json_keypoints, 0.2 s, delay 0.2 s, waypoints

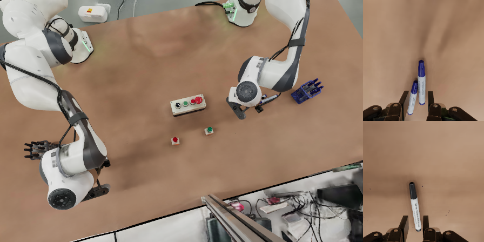R 689 -450 86, -36 -8 -93, 7 -100 5, 24. L 578 347 81, -15 46 -87, -95 -30 0, 29. Camera 827 -93 951, -26 7 -96, 24 97 0
{"right": {"points": [731.6, -440.7, 198.1, 687.1, -427.9, 85.2, 690.3, -471.8, 87.6]}, "left": {"points": [596.3, 291.3, 186.2, 554.7, 339.5, 81.5, 601.8, 354.4, 81.3]}}

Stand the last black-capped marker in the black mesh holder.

{"right": {"points": [732.7, -439.6, 195.5, 689.3, -422.1, 82.7, 695.1, -466.2, 82.5]}, "left": {"points": [599.3, 280.8, 181.5, 556.3, 331.5, 78.6, 603.6, 346.5, 78.2]}}
